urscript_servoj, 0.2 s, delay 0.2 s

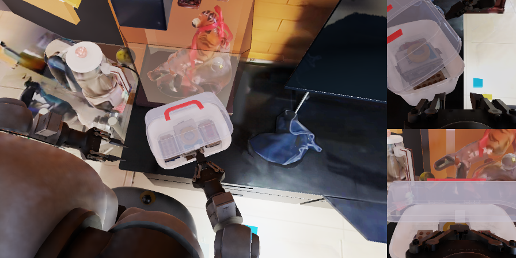R joints -114 68 40 113 11 9 -28, 269 -203 167, 77 48 -42, 53 -85 0, 0. L joints 26 -25 59 -123 -31 17 9, 213 9 167, 11 -72 -69, -99 -15 0, 38. Camera 60 -241 908, 35 8 -93, 23 -97 0
servoj([-1.9846, 1.1954, 0.6956, 1.9674, 0.1886, 0.1618, -0.4833]) # right
rq_move(255) # right
servoj([0.4602, -0.4290, 1.0377, -2.1510, -0.5361, 0.2907, 0.1621]) # left
rq_move(162) # left

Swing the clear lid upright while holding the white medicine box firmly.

servoj([-1.9860, 1.1951, 0.6976, 1.9725, 0.1889, 0.1594, -0.4827]) # right
servoj([0.4873, -0.4567, 1.0478, -2.0980, -0.5147, 0.1937, 0.1489]) # left
rq_move(166) # left
